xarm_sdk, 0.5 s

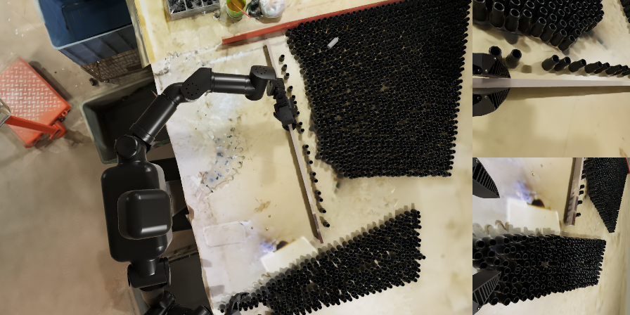R 370 -451 142, 76 29 -58, 36 -93 0, 94. L 639 248 42, 25 -57 -78, -97 -10 -23, 13. Camera 365 84 1476, 1 4 -100, 99 -15 0
right.set_servo_cartesian([369.8, -451.4, 142.4, 179.8, -54.7, 21.0])
right.set_gripper_position(850)
left.set_servo_cartesian([639.5, 247.5, 41.9, -163.5, -35.3, -93.6])
left.set_gripper_position(119)

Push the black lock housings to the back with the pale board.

left.set_servo_cartesian([644.6, 247.2, 44.1, -172.6, -36.8, -87.8])
left.set_gripper_position(0)
